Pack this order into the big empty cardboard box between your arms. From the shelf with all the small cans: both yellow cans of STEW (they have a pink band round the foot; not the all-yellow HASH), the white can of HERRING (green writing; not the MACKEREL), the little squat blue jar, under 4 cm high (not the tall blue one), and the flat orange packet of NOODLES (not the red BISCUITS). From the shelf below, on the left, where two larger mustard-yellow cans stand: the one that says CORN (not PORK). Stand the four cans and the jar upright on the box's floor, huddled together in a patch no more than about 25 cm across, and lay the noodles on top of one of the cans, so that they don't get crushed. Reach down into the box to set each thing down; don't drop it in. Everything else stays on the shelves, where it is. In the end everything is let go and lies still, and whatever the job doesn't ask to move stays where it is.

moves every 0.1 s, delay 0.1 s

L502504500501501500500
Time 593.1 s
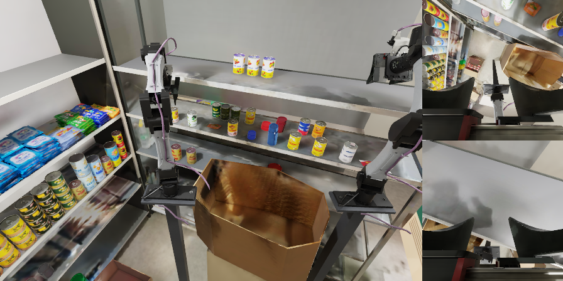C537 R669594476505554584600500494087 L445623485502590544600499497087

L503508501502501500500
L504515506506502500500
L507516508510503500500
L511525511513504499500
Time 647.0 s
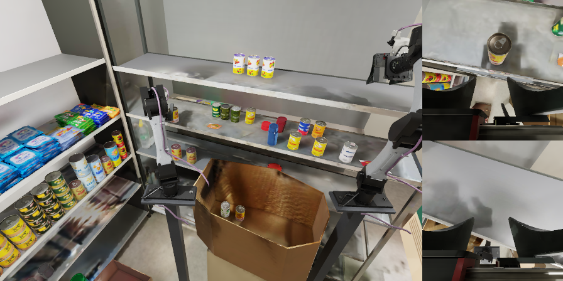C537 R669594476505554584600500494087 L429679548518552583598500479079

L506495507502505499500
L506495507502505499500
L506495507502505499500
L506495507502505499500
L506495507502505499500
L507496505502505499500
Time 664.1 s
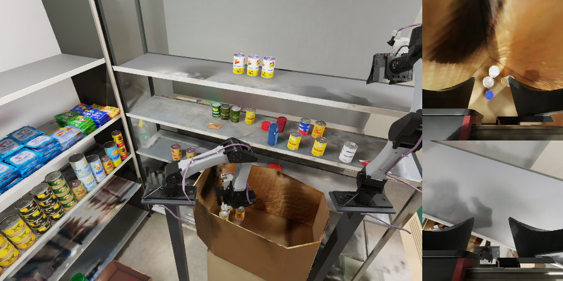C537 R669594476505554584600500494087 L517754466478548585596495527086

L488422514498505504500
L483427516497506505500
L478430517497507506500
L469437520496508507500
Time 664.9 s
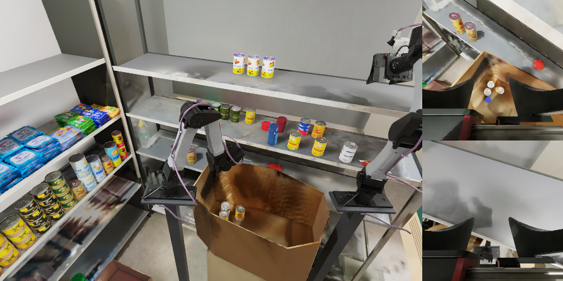C537 R669594476505554584600500494087 L506706482487545588597487521086

L435505524490519515500
L441520518488521515500
L447529515487522512500
L453537518489523509500
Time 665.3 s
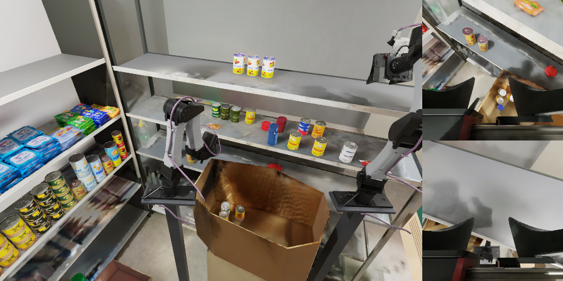C537 R669594476505554584600500494087 L483703496488546588598493517086

L456544519489524508500
L460552517490524506500
L464553520493525503500
L467558521495524501500
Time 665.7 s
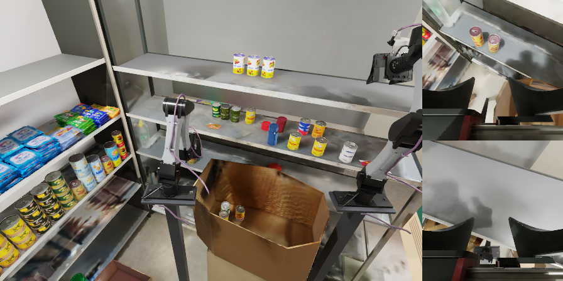C537 R669594476505554584600500494087 L462715505492552585600500509086

L469561518497524500500
L473564517499523500500
L474565516501522499500
L479564520504521499500
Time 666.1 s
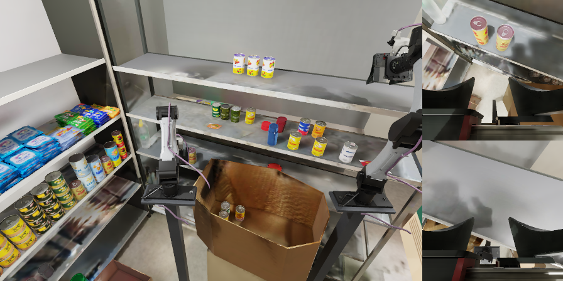C537 R669594476505554584600500494087 L446737514501554584600501498086

L482562523507519498500
L495550529507517498500
L504539532506515497500
L512523532504513497500
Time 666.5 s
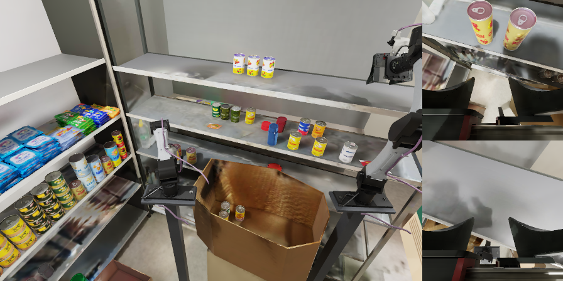C537 R669594476505554584600500494087 L437757525510549586599501488086

L515515529503510497500
L516510518501508498500
L518508510499507498500
L516509499498506497500
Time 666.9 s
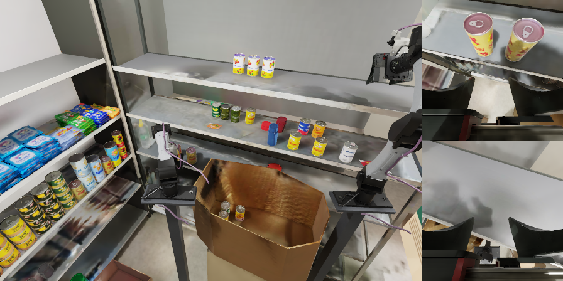C537 R669594476505554584600500494087 L437760537514544588599502483086

L511509494498505497500
L509510491498504497500
L509510490497504497500
L509510490497504497500
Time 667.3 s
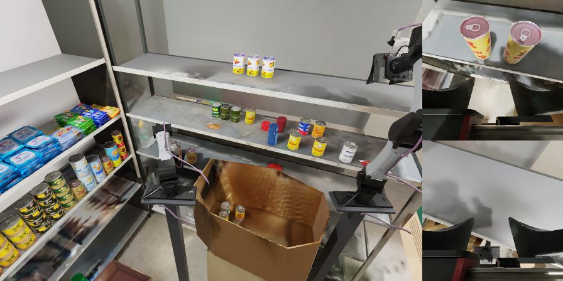C537 R669594476505554584600500494087 L438760539515544588598502482086

L509509490497504497500
L509509490498504497500
L509508491498504497500
L509508491498504497500
L509508491498504497500
L509508491498504497500
L509508490498504497500
L509507491498504497500
L507505494498504498500
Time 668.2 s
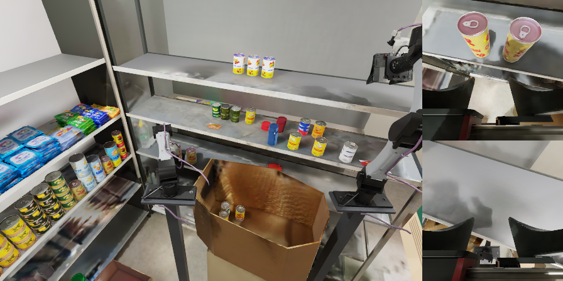C537 R669594476505554584600500494087 L439761538516545588598501481086

L506503495499503498500
L505503495499503498500
L504503495499503499500
L504503495
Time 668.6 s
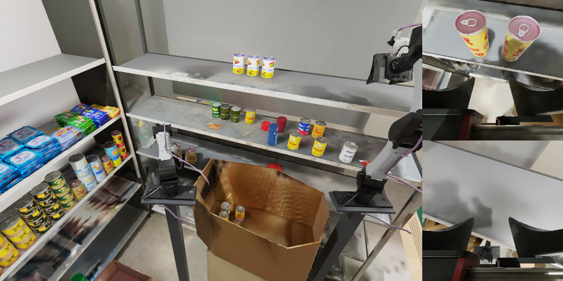C537 R669594476505554584600500494087 L439761538517545587598501480086

L504503496
L504503495
L504503496
L504503495
L504503495
L504503495
L504503496
L500503502
L495504510
L488503524498502500500
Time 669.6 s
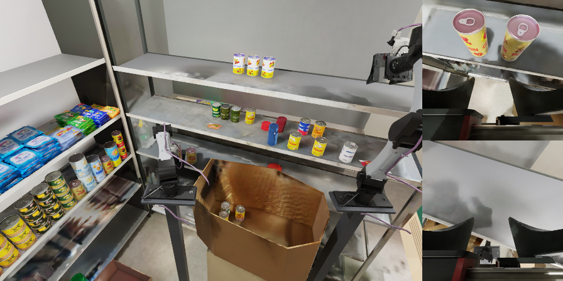C537 R669594476505554584600500494087 L440762538518546587598500479086

L484501535
L481498540500503501500
L479498540500503502500
L481501536500503502500
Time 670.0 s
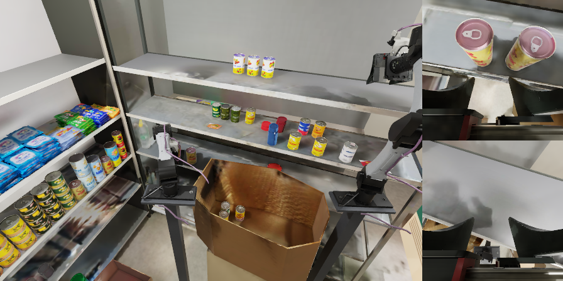C537 R669594476505554584600500494087 L437763550520549585597498478086

L484502534500503502500
L493502532500503501500
L499502531501503501500
L503500528502503501500
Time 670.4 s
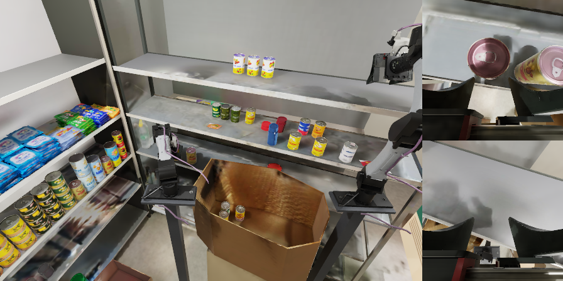C537 R669594476505554584600500494087 L433764562521551583597498476086

L505501523
L508501516
L508501511
L504501506
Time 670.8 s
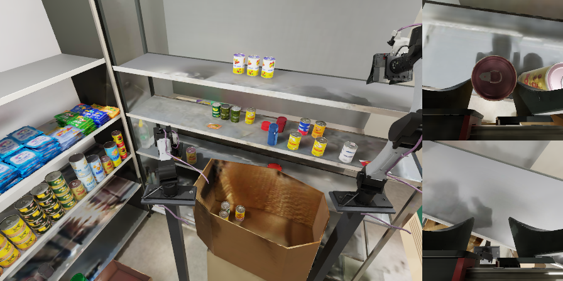C537 R669594476505554584600500494087 L434764570523550584597498475086

L501501503
L500502501
L500503500
L500503500
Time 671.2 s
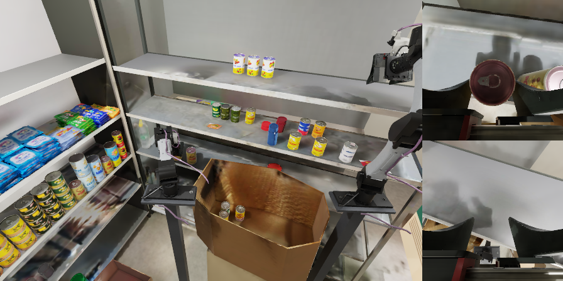C537 R669594476505554584600500494087 L434764571523550584597499474086

L500502500
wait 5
L500501500500500501460
L500502500500500501460
L500501500499500501460
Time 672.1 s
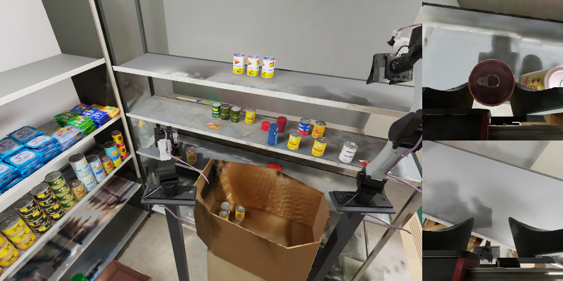C537 R669594476505554584600500494087 L434764571523550583597498474070

L500501500499500501460
L500501500500500501460
L494471512506499502490
L488442524512499502490
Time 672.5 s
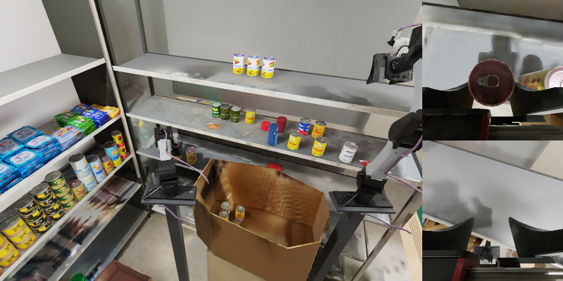C537 R669594476505554584600500494087 L434764571523550583597498474070

L487440521515499501490
L485438520517500500490
L486436521519501499490
L486433521519501498490
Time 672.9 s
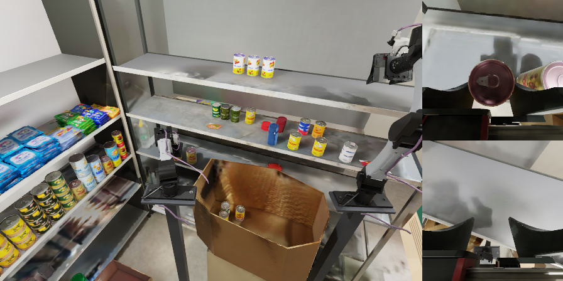C537 R669594476505554584600500494087 L435763569523546586597501474070

L486430518520501497490
L486428516521502497490
L488427511520502497490
L489428507519503497490
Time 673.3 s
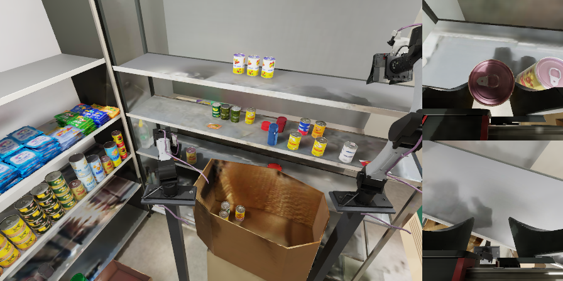C537 R669594476505554584600500494087 L434760566523536591597501475070

L490430503517503497490
L491431501516502498490
L492431496514502498490
L494430493513502499490
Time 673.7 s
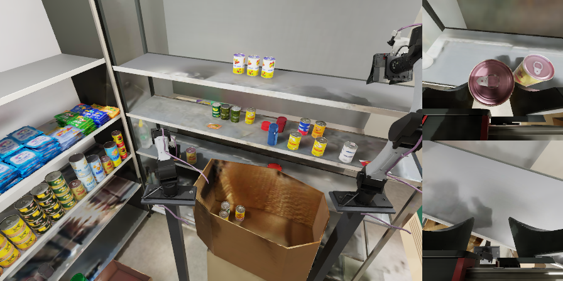C537 R669594476505554584600500494087 L434754559525528593597500474070

L501424486512502500490
L508419480510502501490
L518412475507502502490
L525408473505501502490
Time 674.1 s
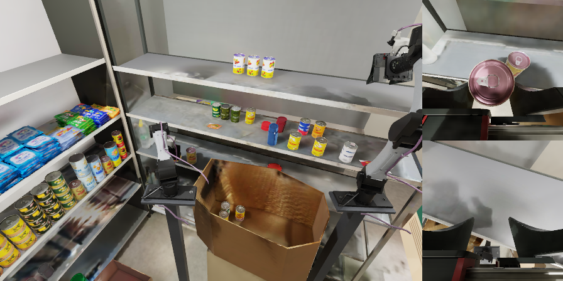C537 R669594476505554584600500494087 L437745546525528593597499474070

L534406473505500503490
L541408474506500504490
L544413472506498504490
L543419470505496503490
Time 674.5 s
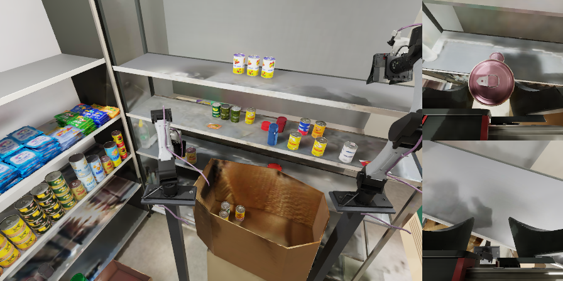C537 R669594476505554584600500494087 L450726531527534590596498472070

L542423468505494501490
L542427467504493500490
L542434465504492499490
L542438465504491498490
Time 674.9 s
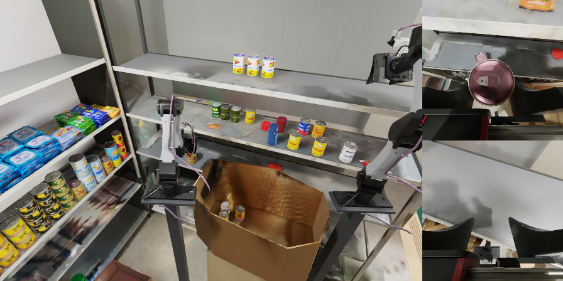C537 R669594476505554584600500494087 L468709517526540588596500471070

L543445465504489497490
L543450465504488497490
L544456469505487495490
L544459473507485493490
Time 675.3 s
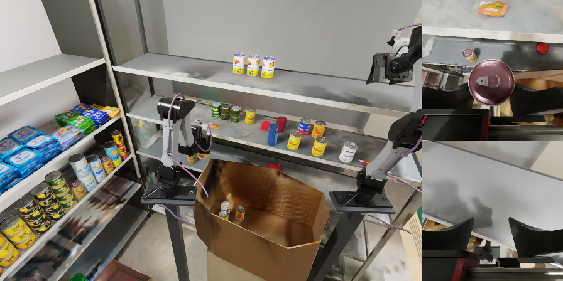C537 R669594476505554584600500494087 L488699501526547584595502470070

L541477473505484494490
L539491472504483495490
L535497479505483494490
L532503483505483493490
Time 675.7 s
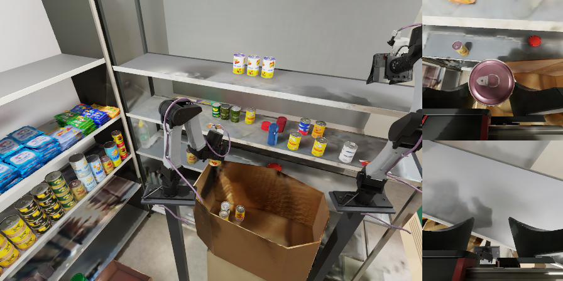C537 R669594476505554584600500494087 L505700486522551583596505472070

L523505489505484493490
L519504493506486492490
L511501499506487493490
L506500501506489495490
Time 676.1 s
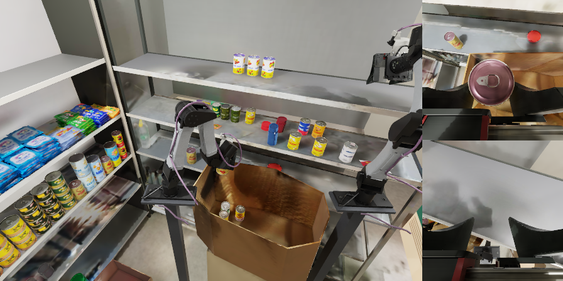C537 R669594476505554584600500494087 L514708478517553583597505477070

L501493505506490495490
L500488507506492496490
L500485509506493495490
L501484510506494495490
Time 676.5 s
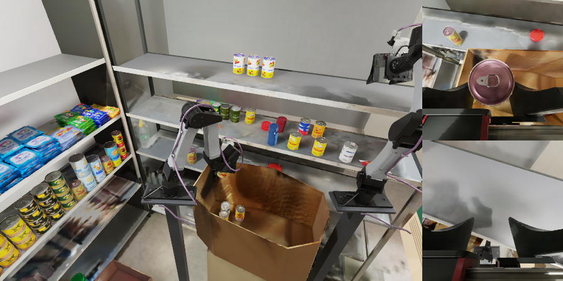C537 R669594476505554584600500494087 L515711476513553584598505481070

L501484509506494496490
L501484509506494496490
L501484509506495496490
L502484509506495495490
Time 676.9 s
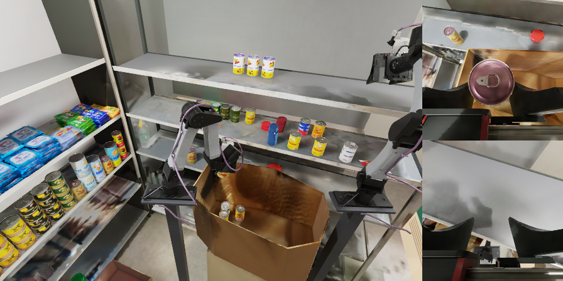C537 R669594476505554584600500494087 L515711476513553584598505482070

L502484509506495496490
L502484509506495496490
L502484509506495496490
L501484509506495496490
L501485508506495496490
L501485508506495496490
L501485508506495496490
L501485508506495496490
L501485508506495496490
L501486508506496496490
L503487507505497496490
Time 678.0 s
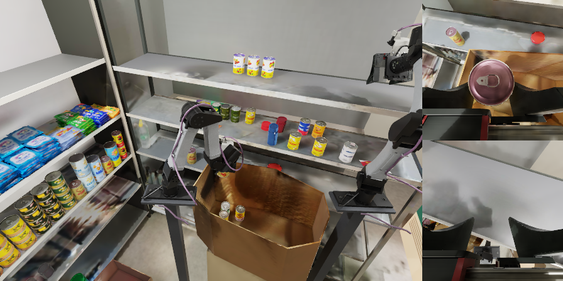C537 R669594476505554584600500494087 L514710477511551585599505484070

L502490504503498497490
L502492502
L502493502
L503493502
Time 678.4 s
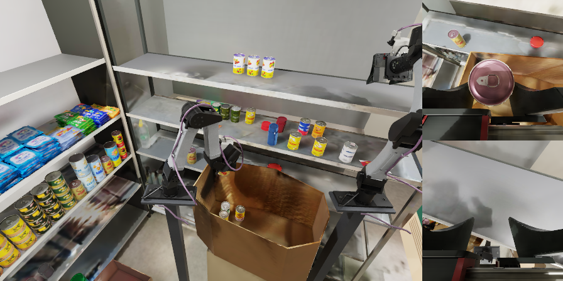C537 R669594476505554584600500494087 L514709478510549587599504486070

L502493502
L503493502
L506498499
L511504495
L518517488500498499490
L521530482499497500490
